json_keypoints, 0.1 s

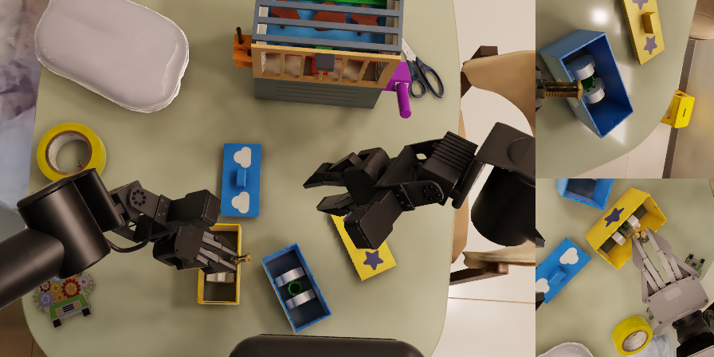R 357 -23 245, -1 68 -74, 69 54 48, 34. L 257 119 138, -27 -70 -66, -96 11 27, 16. Camera 163 45 1168, 22 1 -97, 5 -100 0
{"right": {"points": [358.2, -104.7, 333.6, 337.9, -38.1, 232.2, 375.3, -8.8, 258.5]}, "left": {"points": [289.5, 203.1, 217.3, 240.3, 121.4, 142.4, 274.4, 117.5, 132.7]}}

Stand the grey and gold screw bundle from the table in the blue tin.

{"right": {"points": [359.0, -99.8, 337.0, 333.4, -40.0, 232.7, 366.7, -6.1, 257.8]}, "left": {"points": [315.4, 181.7, 220.4, 269.6, 93.9, 151.9, 288.6, 90.3, 146.7]}}
